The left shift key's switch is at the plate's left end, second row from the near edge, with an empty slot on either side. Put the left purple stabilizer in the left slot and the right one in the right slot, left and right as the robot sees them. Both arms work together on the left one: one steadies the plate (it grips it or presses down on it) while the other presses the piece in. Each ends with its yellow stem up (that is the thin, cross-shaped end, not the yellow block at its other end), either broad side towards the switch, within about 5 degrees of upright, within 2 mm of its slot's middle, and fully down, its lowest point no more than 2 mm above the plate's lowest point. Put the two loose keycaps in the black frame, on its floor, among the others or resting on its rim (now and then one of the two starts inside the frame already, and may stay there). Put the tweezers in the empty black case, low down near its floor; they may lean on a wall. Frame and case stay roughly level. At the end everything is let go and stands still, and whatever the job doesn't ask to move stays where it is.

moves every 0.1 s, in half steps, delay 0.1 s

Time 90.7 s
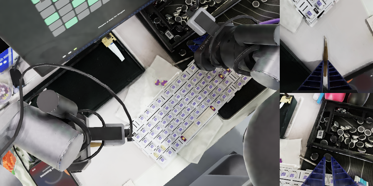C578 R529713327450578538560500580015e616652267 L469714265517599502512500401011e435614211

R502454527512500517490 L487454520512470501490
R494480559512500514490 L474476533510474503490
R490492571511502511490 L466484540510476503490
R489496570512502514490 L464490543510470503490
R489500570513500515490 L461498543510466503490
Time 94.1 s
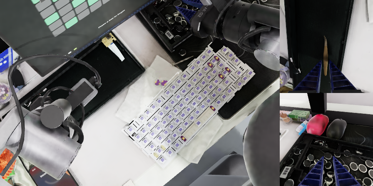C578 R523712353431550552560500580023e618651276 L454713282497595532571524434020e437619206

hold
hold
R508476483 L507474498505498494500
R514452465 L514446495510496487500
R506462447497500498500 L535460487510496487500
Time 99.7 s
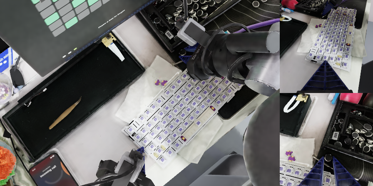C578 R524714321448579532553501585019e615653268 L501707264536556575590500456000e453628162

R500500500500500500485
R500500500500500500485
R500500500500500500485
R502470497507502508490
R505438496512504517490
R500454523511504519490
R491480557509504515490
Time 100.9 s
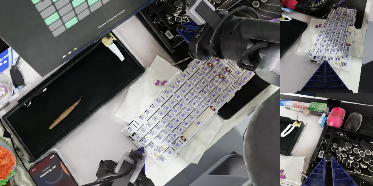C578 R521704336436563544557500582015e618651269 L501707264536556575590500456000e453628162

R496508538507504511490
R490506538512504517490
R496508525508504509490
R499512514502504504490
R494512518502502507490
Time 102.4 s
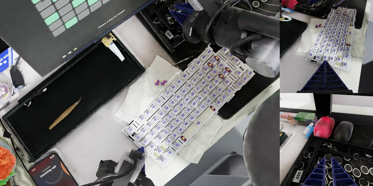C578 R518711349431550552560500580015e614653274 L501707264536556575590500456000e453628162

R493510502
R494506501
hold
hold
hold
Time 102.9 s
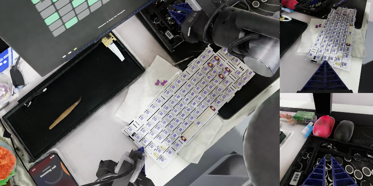C578 R517712350431550552560500580015e614653274 L501707264536556575590500456000e453628162

R498500499500500500514
R498500499500500500507
R500500500500500500505
hold
hold
hold
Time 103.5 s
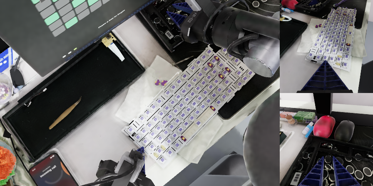C578 R517712350431550552560501580023e614653274 L501707264536556575590500456000e453628162

R508476483
R515452464501498498500
R512460446508484493500
R505478435513470487500
R503490428514466483500
R499492426514466483500
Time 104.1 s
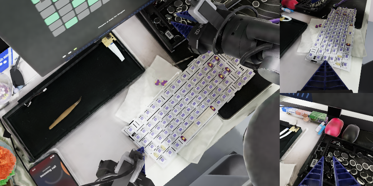C578 R519705338427552545548491587023e622649272 L501707264536556575590500456000e453628162

R499496433514466483500
R500496444514466483500
R500496452514466483500
R497494455514466483500
R498496458514466483500
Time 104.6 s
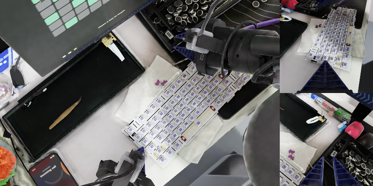C578 R519704323425559529517474595023e629642280 L501707264536556575590500456000e453628162

R498494460514466483500
R500496464514466483500
R499496469515466484500
R499496472515466484500
R498496473512466484500
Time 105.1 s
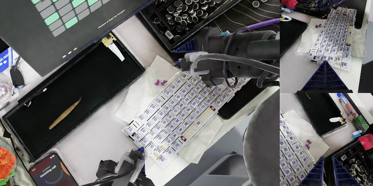C578 R519703314428568515483462591023e630636293 L501707264536556575590500456000e453628162

R500496477514466483500
R500498480514466483500
R498498480514466483500
R497498485515466484500
R495498486515466484500
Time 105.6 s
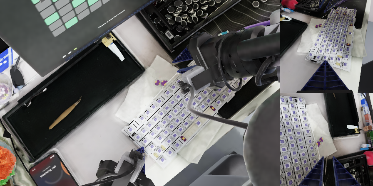C578 R519703309437578503450457576023e625631306 L501707264536556575590500456000e453628162

R499500489514466483500
R496500489514466485500
R496502492515466484500
R498504493515466484500
R493500492514466488500
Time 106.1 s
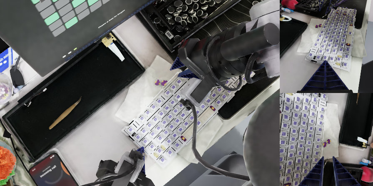C578 R518703306449586496426459553023e617628315 L501707264536556575590500456000e453628162

R495502494514466488500
R495504494515466487500
R494504495515466487500
R495502494514464488500e449468539
R495502496516464489500e445460541
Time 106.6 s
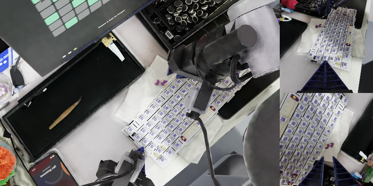C578 R517704304462592493408464517023e605626322 L501707264536556575590500456000e453628162

R499502502518464486500
R498504499517466485500
R492502497514466488500
R494504498514466488500e435456528
R496504499515466487500e420436531
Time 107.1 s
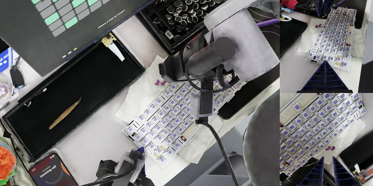C578 R516704303475597496405474482023e592619329 L501707264536556575590500456000e453628162

R496502499517466488500
R496502499517464488500
R494504498515464487500e402424505
R495502504518464486500
R496502505518464486500
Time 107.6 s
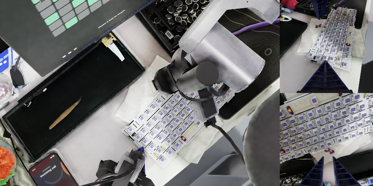C578 R514705301486599504414490450023e570603333 L501707264536556575590500456000e453628162

R494504501517464488500
R495500506511480493500
R501500506504496498500
hold
hold
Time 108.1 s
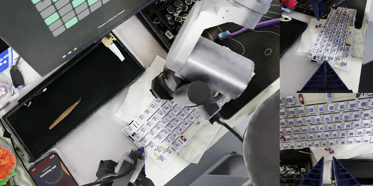C578 R513705302491599511424500435023e556593329 L501707264536556575590500456000e453628162

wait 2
R500504500
R500508500500498500500
R499512502500496500500
R499512502
R499508502
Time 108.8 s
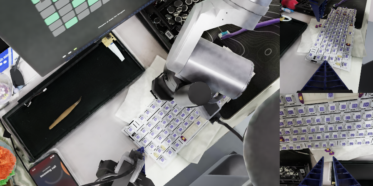C578 R513707302491599511425500434023e555593329 L501707264536556575590500456000e453628162

R499508502500498500500
R497510500500496500500
R498510503500496500500
R496508505502496501500
R496508505502494501500
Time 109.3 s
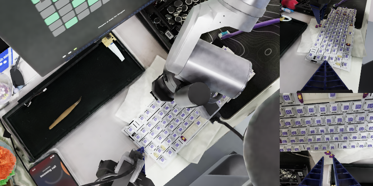C578 R513709302491599510427500432023e554594328 L501707264536556575590500456000e453628162

R496510502
R496510505
R498510503
R499510502
R497510500
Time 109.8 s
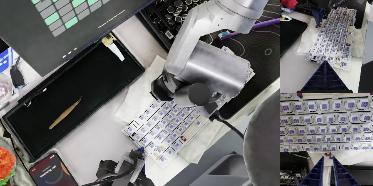C578 R513712302491599510428501430023e553595328 L501707264536556575590500456000e453628162

R499510502
R499510502
R500508500
hold
hold
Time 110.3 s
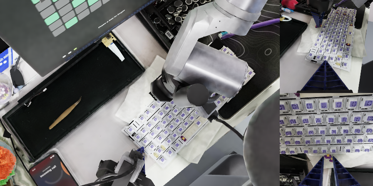C578 R513713302491599510428501430023e552596327 L501707264536556575590500456000e453628162

hold
hold
R499500502500500500477
R500500500500500500477
R500500500500500500489
R500500500500498500489
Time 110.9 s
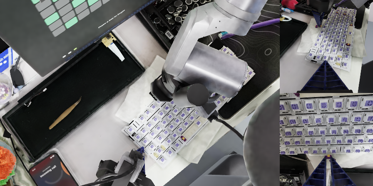C578 R513714303491599510428500430012e552596327 L501707264536556575590500456000e453628162

R500500500500498500489
R498486503500514500490
R495474506499528502490
R491480511499534502490
R495494514499538502490
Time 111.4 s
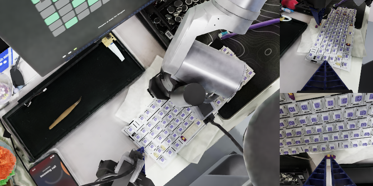C578 R512711303492599511420500440012e553596328 L501707264536556575590500456000e453628162

R493500512499540502490e519530508
R495500509497538500490e522536507
R495500509496540502490
R495500509496540502490
R498500509497540500490
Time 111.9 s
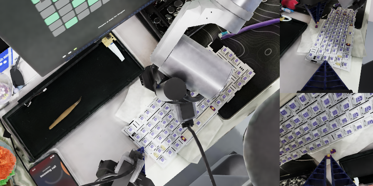C578 R511711306495599511404498472012e556601328 L501707264536556575590500456000e453628162

R495500509497540500490e513530500
R496500505497538500490e516534499
R499502504497540500490
R498500506497540500490
R496500505497540500490
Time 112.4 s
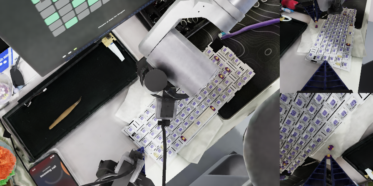C578 R511711308498599510400498508012e557606328 L501707264536556575590500456000e453628162

R496500505497538500490
R498502503497538500490
R499502504497540500490
R499500504497540500490e507520498
R496500505499538502490e510520497
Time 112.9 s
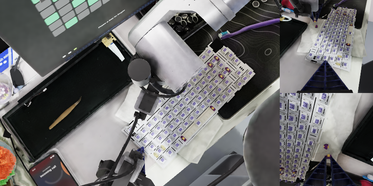C578 R510711309502600508409498542012e557609327 L501707264536556575590500456000e453628162

R496502502496538502490
R498500503496538502490
R498500506497540500490
R499500504497540500490
R498500503497538500490
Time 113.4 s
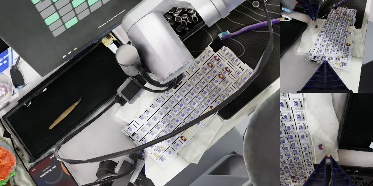C578 R510711309503600505430498572012e558612327 L501707264536556575590500456000e453628162

R499502504497538500490
R499502504497540500490
R499502504497540500490
R498502503497538500490
R498506503497538500490e506520495
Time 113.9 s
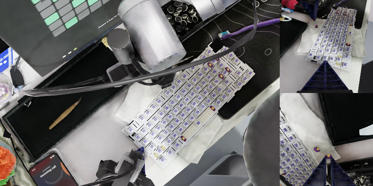C578 R509711310503600502460500592012e559614326 L501707264536556575590500456000e453628162

R498508503500540500490e508524493
R499510502500534500490
R499510502500528500490
R500510503500526500490
R500506500500514500490
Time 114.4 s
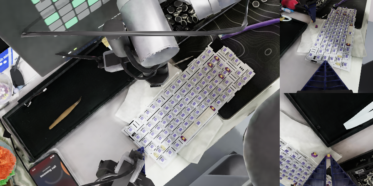C578 R509713311504600500490500599012e560618325 L501707264536556575590500456000e453628162

hold
hold
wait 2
R499502502499500502514
R500502500499500502512
R502500501500500500509
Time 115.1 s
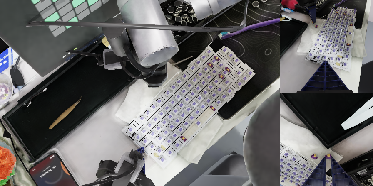C578 R509713311503600500494501600018e561618325 L501707264536556575590500456000e453628162

hold
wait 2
R500496500499500514500
R502494501498500532500
R507494498497500536500
R506494492496500535500
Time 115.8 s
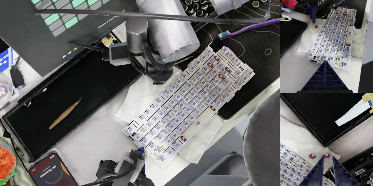C578 R509713312489599500494499600022e570618328 L501707264536556575590500456000e453628162

R505496491495500536500
R506498492495500536500
R506498492496500535500
R505498494497500536500
R506500495497500536500
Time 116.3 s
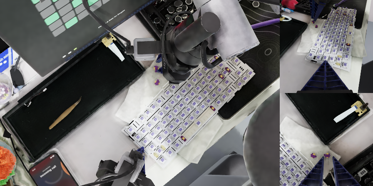C578 R509711312456590498494500600022e593618329 L501707264536556575590500456000e453628162

R508504493496500535500
R506504495496502535500
R508506496496502535500
R508510499496502535500
R509510502497502533500
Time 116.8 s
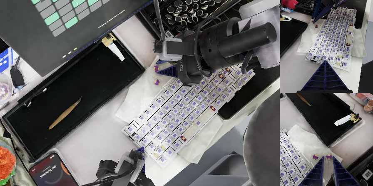C578 R509711311428570495493500600022e611623322 L501707264536556575590500456000e453628162

R508512503497502530500
R504514501496502528500
R506514502498502522500
R504510501500502510500
R502504501
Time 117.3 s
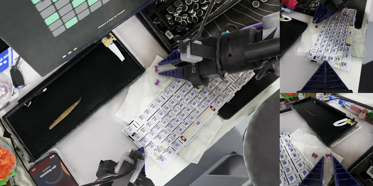C578 R510713311414550495494500600022e620630312 L501707264536556575590500456000e453628162

hold
hold
hold
hold
hold
